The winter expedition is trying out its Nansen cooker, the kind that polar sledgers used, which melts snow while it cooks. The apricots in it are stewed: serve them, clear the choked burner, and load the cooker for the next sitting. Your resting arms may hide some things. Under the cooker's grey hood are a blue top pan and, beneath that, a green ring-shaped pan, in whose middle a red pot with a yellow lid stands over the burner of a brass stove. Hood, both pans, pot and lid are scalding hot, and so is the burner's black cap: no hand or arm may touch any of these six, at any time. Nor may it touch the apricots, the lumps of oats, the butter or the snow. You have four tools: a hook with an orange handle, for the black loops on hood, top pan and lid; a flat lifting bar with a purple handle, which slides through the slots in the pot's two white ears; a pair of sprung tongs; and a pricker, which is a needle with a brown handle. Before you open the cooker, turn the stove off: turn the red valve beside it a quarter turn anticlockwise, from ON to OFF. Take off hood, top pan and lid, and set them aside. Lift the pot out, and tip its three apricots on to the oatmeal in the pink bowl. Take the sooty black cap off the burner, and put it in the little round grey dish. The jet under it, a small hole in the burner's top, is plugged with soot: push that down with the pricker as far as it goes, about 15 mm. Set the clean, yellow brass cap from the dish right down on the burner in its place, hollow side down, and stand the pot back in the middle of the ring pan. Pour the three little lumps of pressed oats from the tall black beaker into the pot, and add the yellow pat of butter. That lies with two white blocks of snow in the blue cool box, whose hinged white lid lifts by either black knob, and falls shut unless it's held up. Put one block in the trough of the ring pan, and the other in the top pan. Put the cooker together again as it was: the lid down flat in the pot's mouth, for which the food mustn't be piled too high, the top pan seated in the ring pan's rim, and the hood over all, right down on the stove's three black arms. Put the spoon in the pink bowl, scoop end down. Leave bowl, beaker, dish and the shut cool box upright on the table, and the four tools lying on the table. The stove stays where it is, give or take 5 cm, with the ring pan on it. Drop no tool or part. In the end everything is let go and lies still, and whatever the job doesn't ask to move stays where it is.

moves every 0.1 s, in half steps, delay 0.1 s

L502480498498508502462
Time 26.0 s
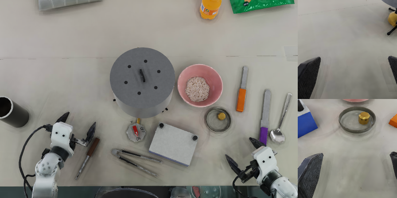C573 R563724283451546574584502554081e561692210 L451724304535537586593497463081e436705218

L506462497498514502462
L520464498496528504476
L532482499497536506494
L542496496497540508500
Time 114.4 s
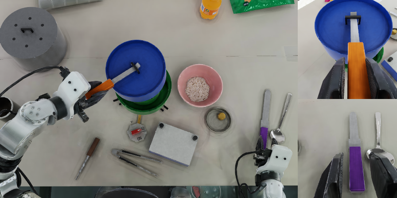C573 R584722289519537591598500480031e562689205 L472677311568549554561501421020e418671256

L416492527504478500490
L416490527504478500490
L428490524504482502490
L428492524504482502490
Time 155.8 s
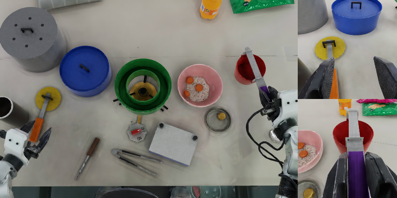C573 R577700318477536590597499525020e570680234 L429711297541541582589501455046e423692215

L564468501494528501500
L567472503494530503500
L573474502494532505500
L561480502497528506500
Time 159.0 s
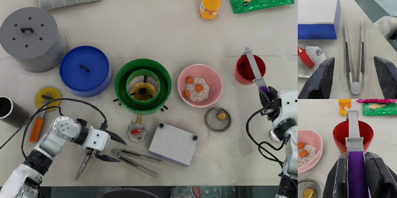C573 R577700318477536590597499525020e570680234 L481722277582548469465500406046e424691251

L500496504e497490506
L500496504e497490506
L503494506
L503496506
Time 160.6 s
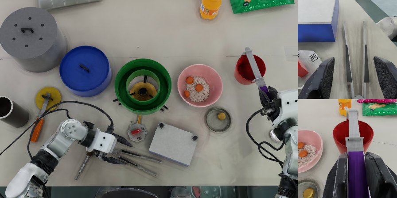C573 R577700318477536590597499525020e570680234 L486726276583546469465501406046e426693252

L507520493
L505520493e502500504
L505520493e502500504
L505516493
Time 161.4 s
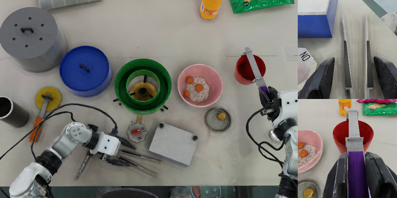C573 R577700318477536590597499525020e570680234 L487730275583547469465500406046e428694252

L502502496500502500490
L502502496
L502502496
hold
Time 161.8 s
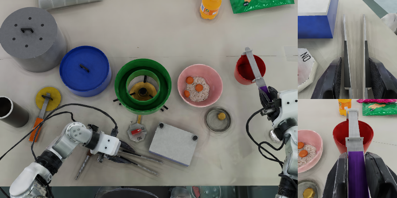C573 R577700318477536590597499525020e570680234 L488730275583547469465501406028e427694252

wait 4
L498468498502502502500
L498436498504504502500
L496418502515514504500
L497420506523522506500
L493430509527526509500
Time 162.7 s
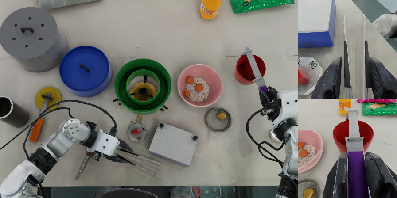C573 R577700318477536590597499525020e570680234 L486722275579552467459505409028e424689253

L493434511529526511500
L496436517532526513500
L496438519534524516500
L496442523534522518500e504446534
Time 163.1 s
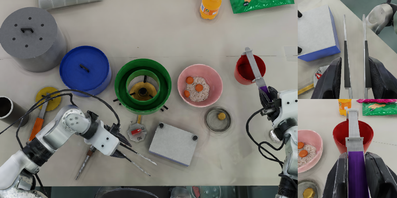C573 R577700318477536590597499525020e570680234 L485712276570562465445516418028e423683258

L495442527534520518500e508442533
L497448526530520519500
L501450526528518519500
L499452532532516521500
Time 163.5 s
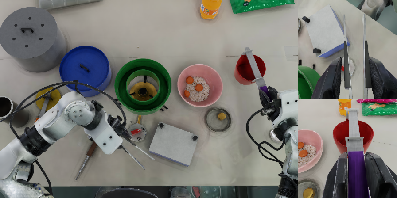C573 R577700318477536590597499525020e570680234 L485700281556578472429526434028e425672265

L498452538532514521500e521448528
L498456540532514521500e523446526
L496460541532514521500
L498464540532516521500
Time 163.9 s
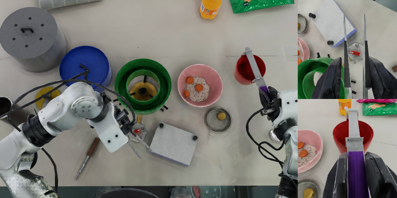C573 R577700318477536590597499525020e570680234 L485691287542589483419529450028e430664270

L501462544534516520500
L501464546534516520500
L499470546532514521500
L499472546532514519500
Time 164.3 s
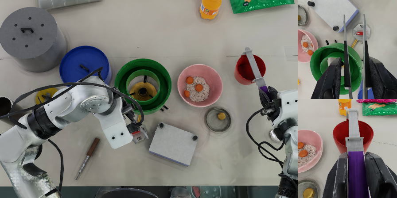C573 R577700318477536590597499525020e570680234 L486685294529596499410527467028e435656273

L501474548534516518500
L503476548536516518500
L503476550536516518500
L505478550536516518500e526466501
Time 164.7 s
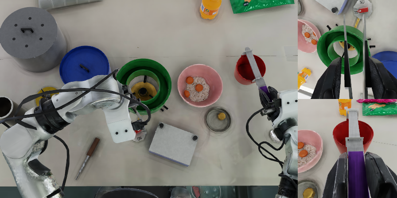C573 R577700318477536590597499525020e570680234 L487682301518597516404521483028e440650275

L508480551536518518500e526462499
L512488551536518518500
L514494551536518518500
L520496552538520516500
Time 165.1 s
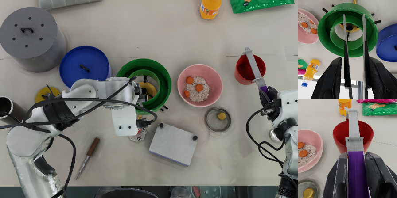C573 R577700318477536590597499525020e570680234 L489680308510594534401511500028e445646275

L526496554538520514500
L523516550525518509500e527492505
L515530545515512504500e521498506
L506536538506506503500
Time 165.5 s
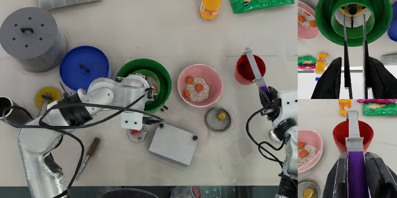C573 R577700318477536590597499525020e570680234 L494684316509588548401501516028e450646277

L505524530504504502500
L503518524
L500514522504500498500
L502512520502500498500
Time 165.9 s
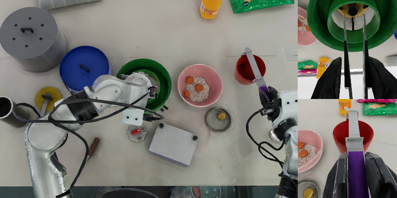C573 R577700318477536590597499525020e570680234 L494690319509588548402499520028e452648278

L502506518
L502504516502500498500
L500504516
L502504516
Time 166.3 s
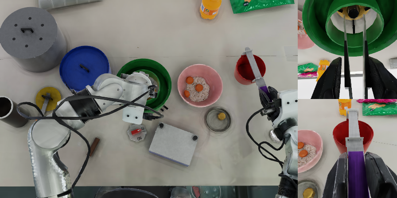C573 R577700318477536590597499525020e570680234 L495694320510588546402499522028e453650279

L502502516502500498500
L501498514
L499494512
L499490510
